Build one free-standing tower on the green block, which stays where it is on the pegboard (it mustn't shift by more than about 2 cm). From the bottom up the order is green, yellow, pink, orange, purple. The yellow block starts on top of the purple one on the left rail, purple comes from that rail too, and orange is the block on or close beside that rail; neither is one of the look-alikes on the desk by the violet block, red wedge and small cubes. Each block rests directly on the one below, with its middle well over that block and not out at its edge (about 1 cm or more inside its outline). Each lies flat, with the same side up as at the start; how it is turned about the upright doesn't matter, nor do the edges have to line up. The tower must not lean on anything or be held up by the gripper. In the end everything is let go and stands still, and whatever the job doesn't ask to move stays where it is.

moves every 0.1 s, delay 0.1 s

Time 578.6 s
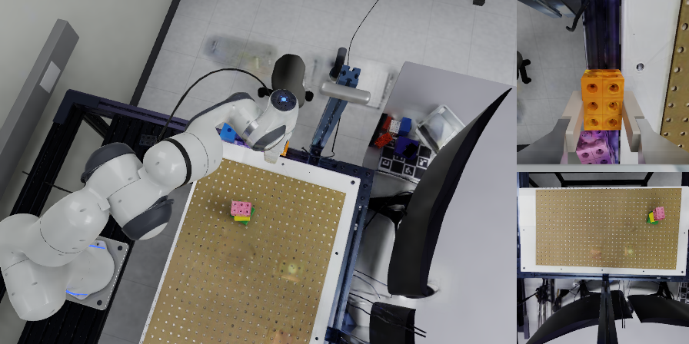C572 R518800368501600500469500405040e431688301

R496477502
R495489502
R495496502
R495499502
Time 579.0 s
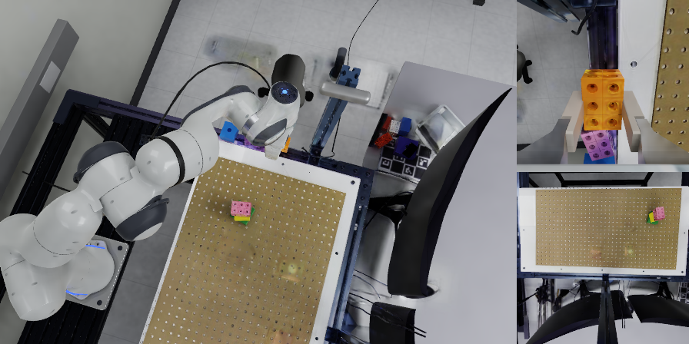C572 R518793368502600499469499405040e429685300

R495498502
R495498502
R496498503
R497498503
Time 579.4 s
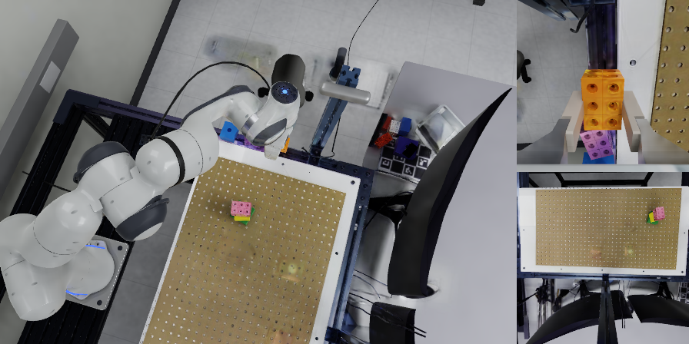C572 R517793368501600499469499405040e429685300

R499498502
R500498501
R501498501
R501498500
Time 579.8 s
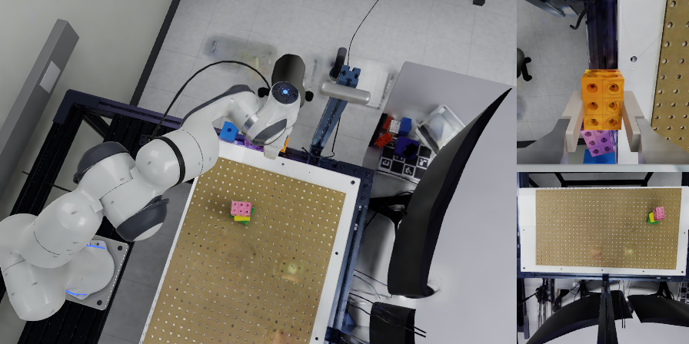C572 R517793369499600499468499405040e429685300

hold
hold
hold
hold
